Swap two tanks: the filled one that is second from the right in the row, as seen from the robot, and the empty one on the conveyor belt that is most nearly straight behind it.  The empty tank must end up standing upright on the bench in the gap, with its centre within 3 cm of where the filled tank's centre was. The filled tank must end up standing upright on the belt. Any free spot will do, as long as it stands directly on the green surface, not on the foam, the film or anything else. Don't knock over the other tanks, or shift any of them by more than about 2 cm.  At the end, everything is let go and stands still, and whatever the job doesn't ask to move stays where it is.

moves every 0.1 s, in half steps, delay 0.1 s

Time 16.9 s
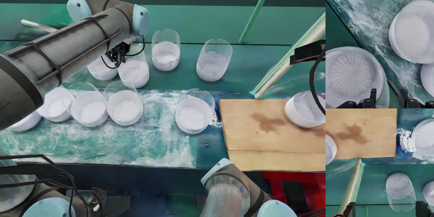C563 R592580325503587549400501504088 L450644382489598486438483423036

L497538494
L497540494
L496540495
L496540495
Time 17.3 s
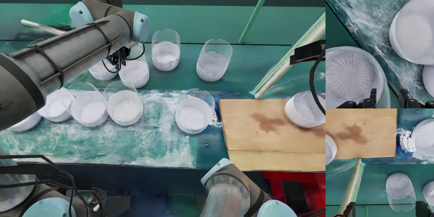C563 R592580325503587549400501504088 L450648381489598486438483423036

L497532496
L497528496
L497526496
L497524496
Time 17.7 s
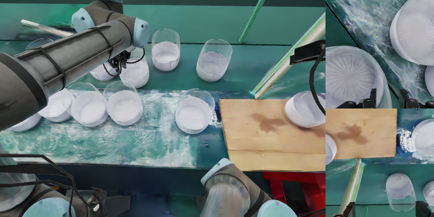C563 R592580325503587549400501504088 L450652381489598486438483423036

L497520496500500500464
L499518497500500500464
L498514499500500500464
L498510499
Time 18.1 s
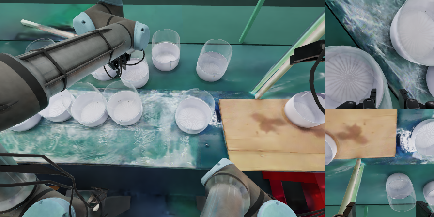C563 R592580325503587549400501504088 L449654380489599486438483423031

L500506500500500500473
L500504500499500502488
L501492498504500497493
L500482500507500495493
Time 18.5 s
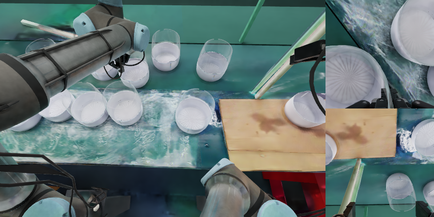C563 R592580325503587549400501504088 L449655380490599487438483423007

L501470498508500493493
L500458500508500493493
L500464500506500494493
L502472501
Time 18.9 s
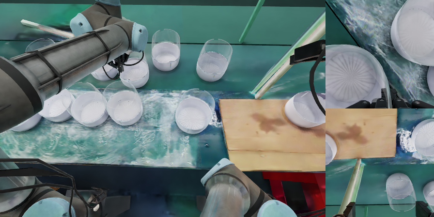C563 R592580325503587549400501504088 L449652380491599489438486423007

L502482501
L502488501
L502492501
L501494503
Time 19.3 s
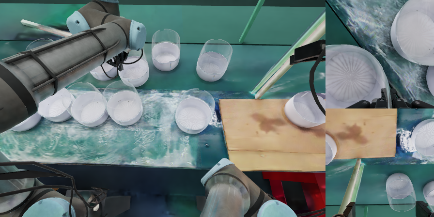C563 R592580325503587549400501504088 L449650380493599490438488423007

L501494503
L501496503
L501496503
hold
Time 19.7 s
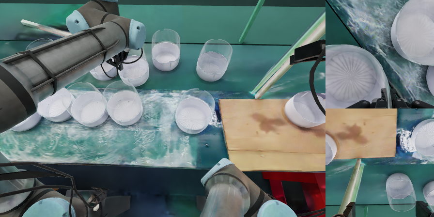C563 R592580325503587549400501504088 L449650380493599491438488423007

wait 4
L529500477
L594498420
L670498340
L657498351
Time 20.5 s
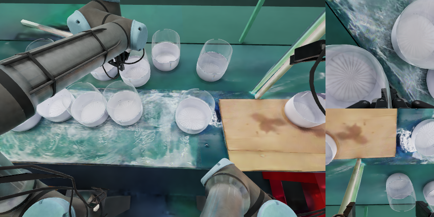C563 R592580325503587549400501504088 L456649376493599491438488423006

L683500295
L633502340
L632506314
L606508332
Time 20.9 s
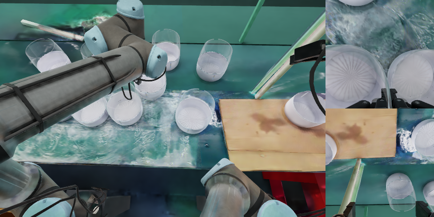C563 R592580325503587549400501504088 L476649354493599491438488423006

L577508373
L547506414
L524504452
L512504474
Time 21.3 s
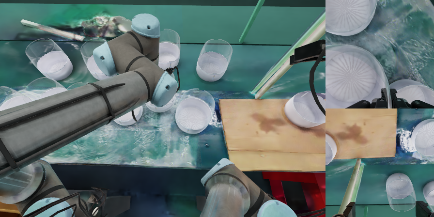C563 R592580325503587549400501504088 L484649340493599491438488423006

L507502488
L503502495
hold
hold
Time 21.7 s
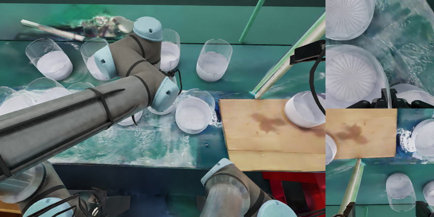C563 R592580325503587549400501504088 L485649338493599491438488423006

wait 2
L497502489
L496502477
L494502465
L494502460
L495504456
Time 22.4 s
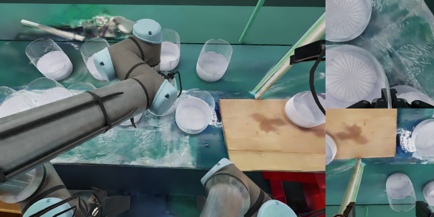C563 R592580325503587549400501504088 L485650336493599491438488423006

L495504456
L494506453
L495506456
L495512463
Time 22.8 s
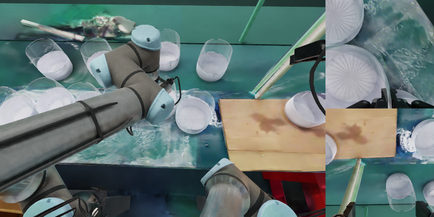C563 R592580325503587549400501504088 L484650330493599491438488423006

L496518470
L497520480
L500520488
L499514493500500500540
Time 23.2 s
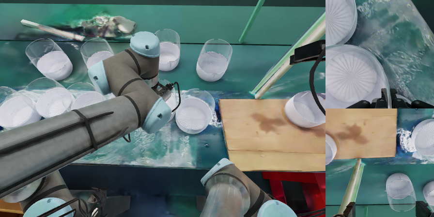C563 R592580325503587549400501504088 L484652327493599491438488423006

L499510497500500500540
L501506498500500500540
L500504500500500500540
L502492501500500500540
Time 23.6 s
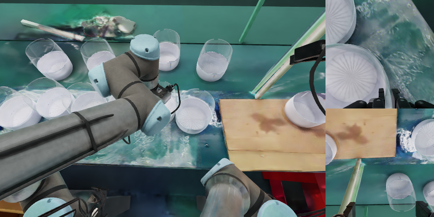C563 R592580325503587549400501504088 L484653326493599491438489423028

L503480504500500500540
L503468504499500502540
L505458507500500500540
L505452507500500500537
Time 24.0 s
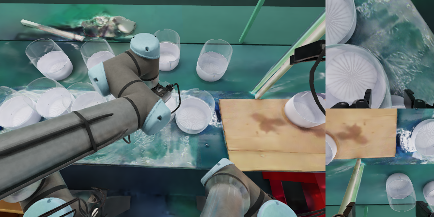C563 R592580325503587549400501504088 L484652326493599491438488423056

L505450507500500500525
L505448507500500500511
L505450507
L505450507
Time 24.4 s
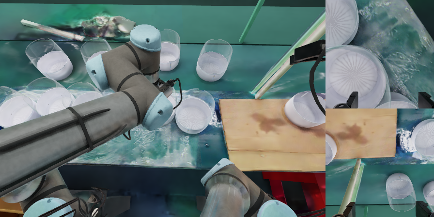C563 R592580325503587549400501504088 L485646327493599491438488423087

L505450507
L505448507
L504448509
L504448509
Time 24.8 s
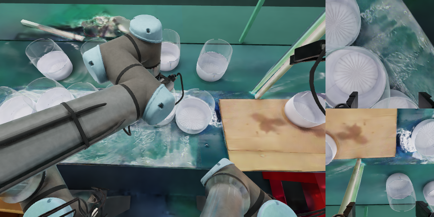C563 R592580325503587549400501504088 L485640328493599490438488423087

L504450509
L503460506
L502472505
L501484503
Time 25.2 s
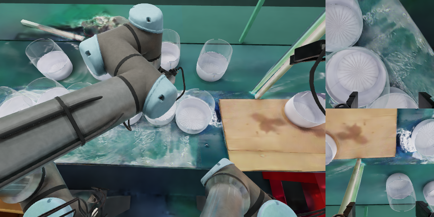C563 R592580325503587549400501504088 L486635329493599490438488423087

L501490503
L499494502
L499496502
hold
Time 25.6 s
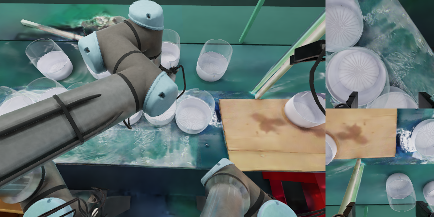C563 R592580325503587549400501504088 L486634329493599490438488423087

hold
hold
hold
hold
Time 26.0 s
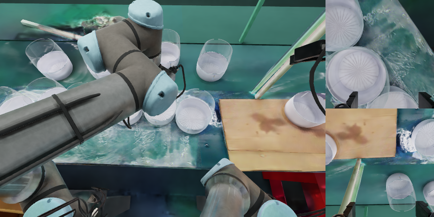C563 R592580325503587549400501504088 L486633329493599491438488423087

hold
hold
hold
hold
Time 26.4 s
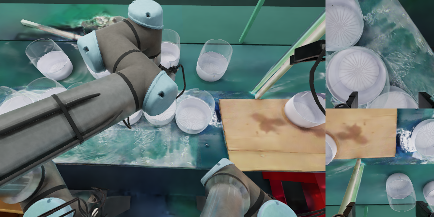C563 R592580325503587549400501504088 L486633329493599491438488423087

hold
hold
hold
hold
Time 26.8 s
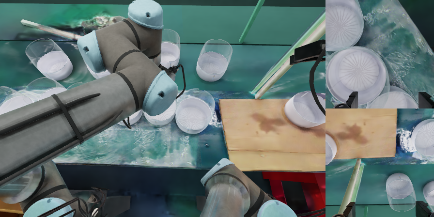C563 R592580325503587549400501504088 L486633329493599491438488423087

done
